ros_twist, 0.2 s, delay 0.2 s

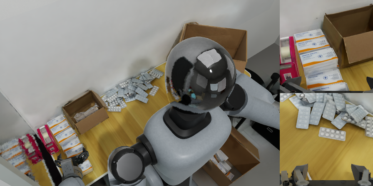R 310 -338 151, 56 30 -77, 57 -82 10, 68. L 309 343 171, 79 -22 -57, -28 -96 -3, 102. Camera -220 318 1216, 48 -33 -81, -57 -82 0

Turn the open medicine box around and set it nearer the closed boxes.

right_twist: {linear: {x: 0.015, y: -0.015, z: -0.021}, angular: {x: -0.38, y: 0.32, z: 0.55}}
right_gripper: {position: 0.067}
left_twist: {linear: {x: 0.000, y: 0.000, z: 0.000}, angular: {x: 0.00, y: 0.00, z: 0.00}}
left_gripper: {position: 0.102}
